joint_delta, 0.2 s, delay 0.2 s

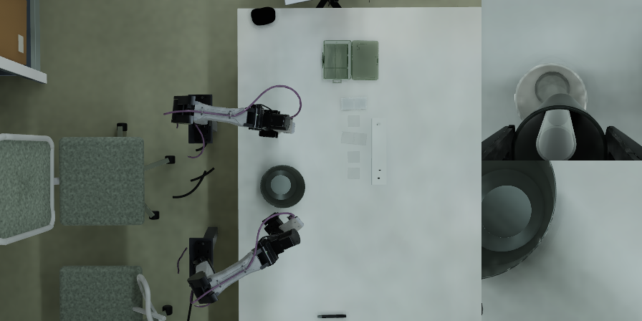R joints 28 92 80 -52 -8 -10, 330 -112 201, 32 32 -89, 64 -77 -4, 89. L joints -7 77 63 -55 2 -1, 297 269 174, 35 -8 -93, -11 -99 4, 49. Camera 173 176 1987, -1 -2 -100, 100 0 -1

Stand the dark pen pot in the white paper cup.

R485467477473554570501 L499495493496478511495
